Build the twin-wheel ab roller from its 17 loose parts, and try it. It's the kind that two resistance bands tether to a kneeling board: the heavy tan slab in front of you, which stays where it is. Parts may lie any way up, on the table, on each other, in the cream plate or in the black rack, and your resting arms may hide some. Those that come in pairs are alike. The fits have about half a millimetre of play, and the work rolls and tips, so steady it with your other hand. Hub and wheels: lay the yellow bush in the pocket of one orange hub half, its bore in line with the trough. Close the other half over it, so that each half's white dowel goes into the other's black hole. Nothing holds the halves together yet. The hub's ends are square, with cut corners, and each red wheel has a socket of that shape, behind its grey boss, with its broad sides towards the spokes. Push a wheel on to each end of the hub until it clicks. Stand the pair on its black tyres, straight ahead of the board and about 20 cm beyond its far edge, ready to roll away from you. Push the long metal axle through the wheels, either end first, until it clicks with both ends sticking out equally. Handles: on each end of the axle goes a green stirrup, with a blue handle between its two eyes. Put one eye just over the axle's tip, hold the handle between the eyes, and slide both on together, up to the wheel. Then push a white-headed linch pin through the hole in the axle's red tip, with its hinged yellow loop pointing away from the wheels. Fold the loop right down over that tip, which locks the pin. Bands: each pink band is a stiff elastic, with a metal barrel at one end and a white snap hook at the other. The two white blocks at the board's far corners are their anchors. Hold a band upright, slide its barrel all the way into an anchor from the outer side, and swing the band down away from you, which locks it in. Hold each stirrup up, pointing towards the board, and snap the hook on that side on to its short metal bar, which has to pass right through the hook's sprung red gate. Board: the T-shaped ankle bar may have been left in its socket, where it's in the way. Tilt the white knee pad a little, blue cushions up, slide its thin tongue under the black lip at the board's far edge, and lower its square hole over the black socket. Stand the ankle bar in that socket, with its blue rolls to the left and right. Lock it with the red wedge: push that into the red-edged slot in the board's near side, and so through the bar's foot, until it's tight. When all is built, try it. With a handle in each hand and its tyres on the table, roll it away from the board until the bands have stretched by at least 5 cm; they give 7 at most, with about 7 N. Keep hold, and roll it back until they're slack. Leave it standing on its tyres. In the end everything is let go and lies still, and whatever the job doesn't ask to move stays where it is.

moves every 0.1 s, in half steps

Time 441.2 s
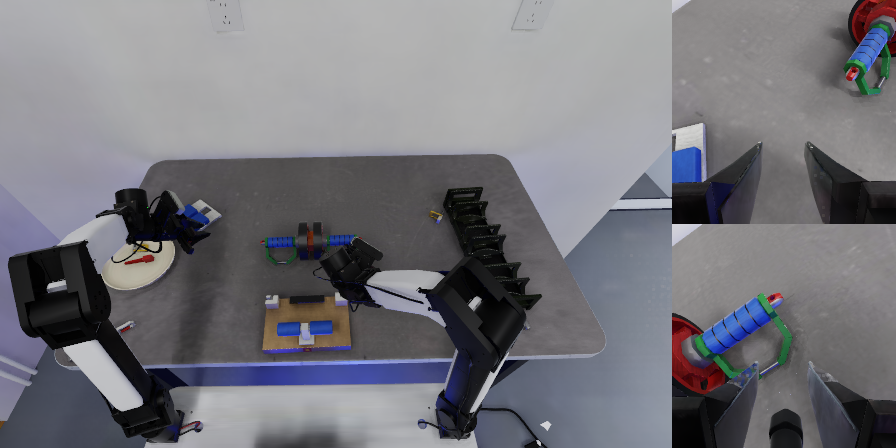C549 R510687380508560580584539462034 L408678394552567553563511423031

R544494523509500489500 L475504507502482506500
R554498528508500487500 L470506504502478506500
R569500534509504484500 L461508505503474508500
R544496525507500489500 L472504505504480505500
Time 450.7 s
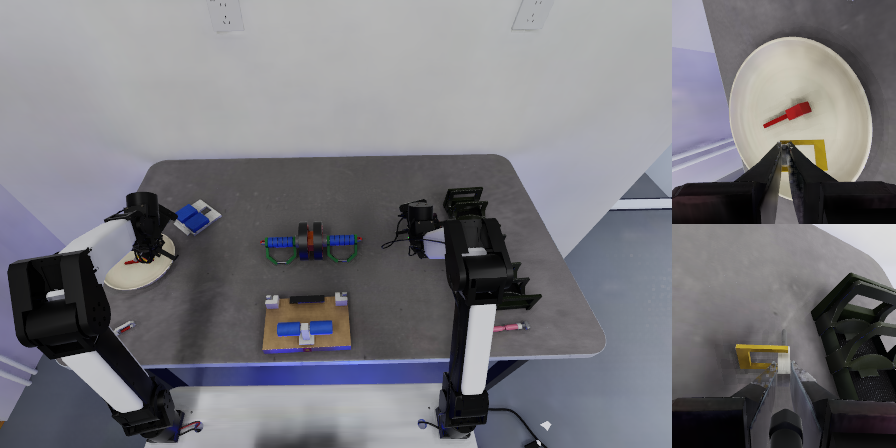C549 R567693421533553578589454493008 L367683381449580532576559475004

R472468499486472471492 L538492451461520509497
R472470499488472472492 L537494449459520510497
R470470500488470472492 L537496449459520510497
R470468500491470474492 L537500449461520509497
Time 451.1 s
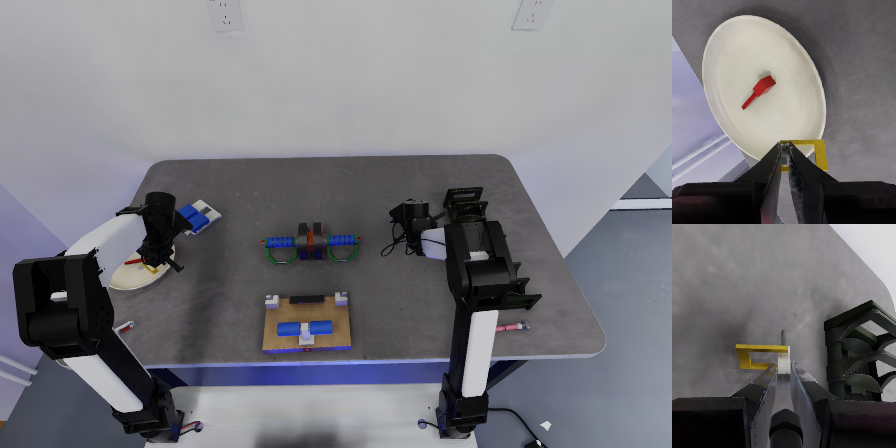C549 R561692419529558576578440517008 L375683373448583519568554451004

R470468500489470474492 L537502449461520509497
R471468502489470474492 L537504449461520509497
R471468502491470474492 L537506449462520511497
R471466502491470474492 L537512447459520510497
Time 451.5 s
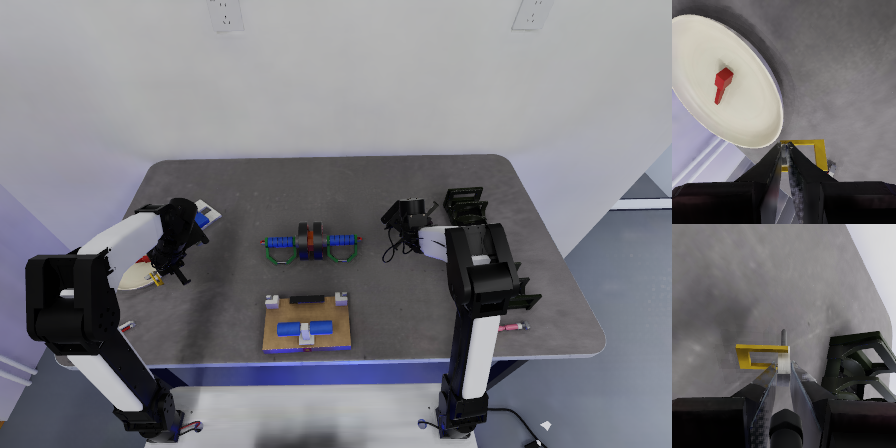C549 R557690417525563574564432536008 L381683366446584509559545433004

R468466500491468474492 L535516448459520510497
R470466500492468475492 L534518446459520510497
R470468500492468475492 L534518446459520510497
R472470503494470477492 L532520447459518510497
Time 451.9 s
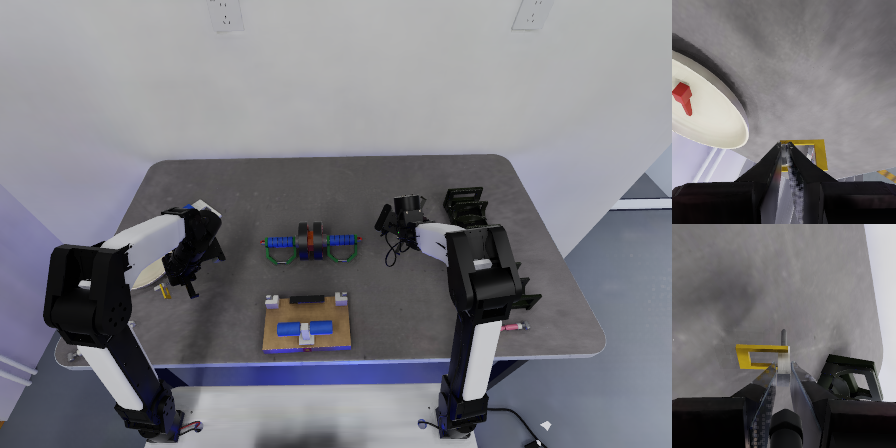C549 R551688414521568570541429557008 L390687358441581496545529416004

R474470505497472480492 L526518453463516510497
R479472505499478484492 L520514459471512508497
R482472508501482489492 L513510464477510506497
R484472510504486492492 L509508470479508507497
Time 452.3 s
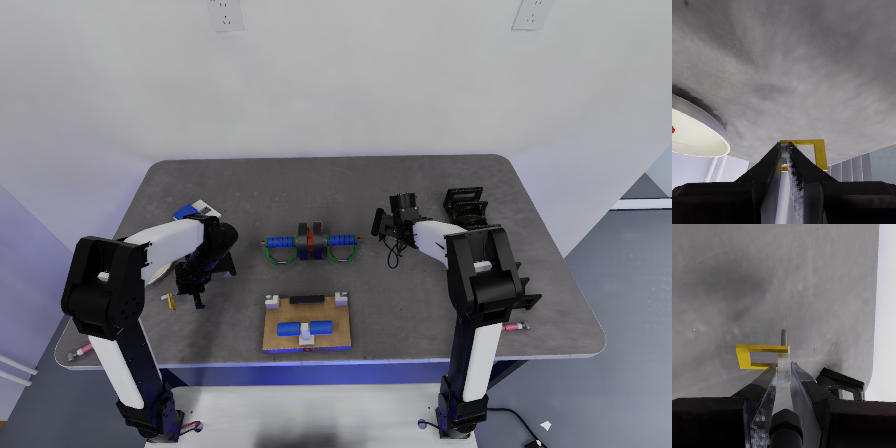C549 R547687413518571568525429566008 L395690353438578489537517409004

R487472511504488494492 L506506475483506506497
R487474511504490494492 L504502475485504505497
R487474511505490496492 L502500476485504505497
R489474510505492496492 L502502476485504505497
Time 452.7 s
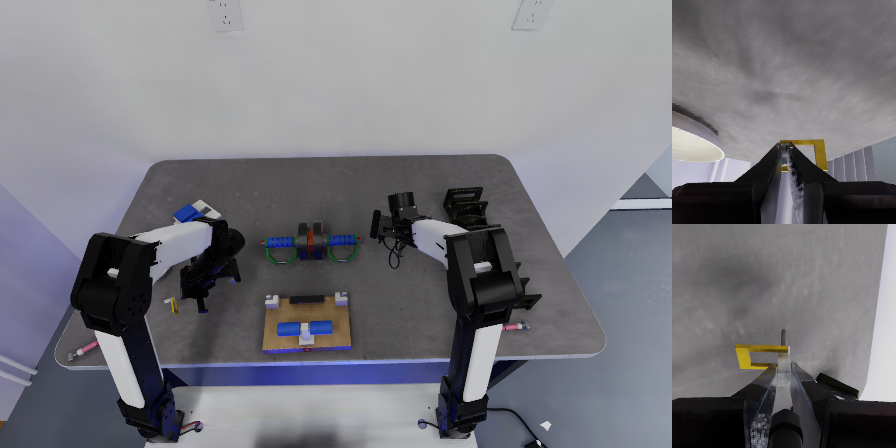C549 R546687412518572567517431570008 L396692351436576486534511407004

R489474512506492498492 L502502476485504505497
R489474512508492497492 L501500478487504505497
R492474513508496499492 L498498482491502503497
R494476513509498501492 L497494484492500503497
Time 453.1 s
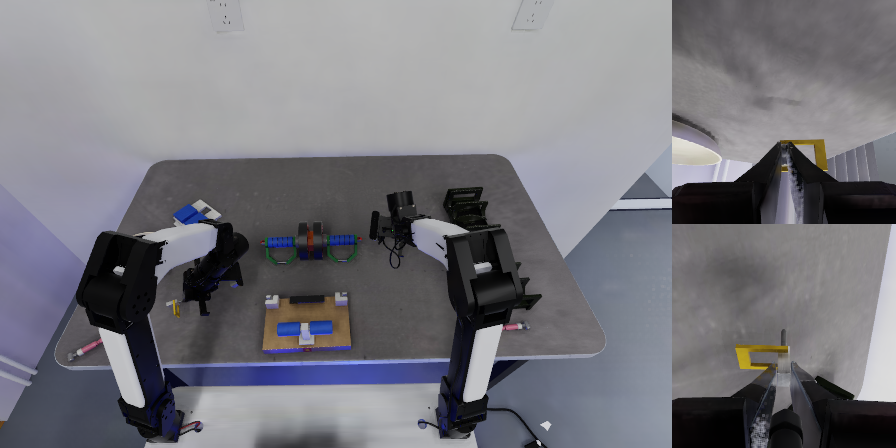C549 R545686412517573567513431571008 L397693349435575485532509406004

R496476514510500503492 L495494485492500503497
R496476514510500503492 L495494485492500503497
R496476514510500503492 L495494487494500502497
R496476514510500503492 L495494487494500502497
R496478514510500503492 L495494487494500502497
R496476514510500503492 L495494487494500502497
R496480514510500503492 L495494487494500502497
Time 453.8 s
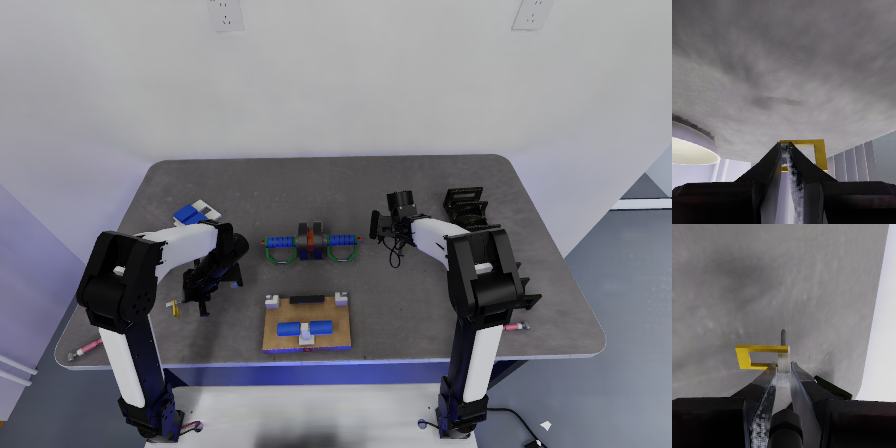C549 R545686412517572567513431571008 L397693349435574484532508406004

R496482512508500504492 L496494489
R496484512507500502492 L498496494
R498484511507500502492 L499496496
R497484510507500502492 L499498498
R497486510507500502492 L497498499
R497486510507500502492
R497486510507500502492
R497484510507500502492
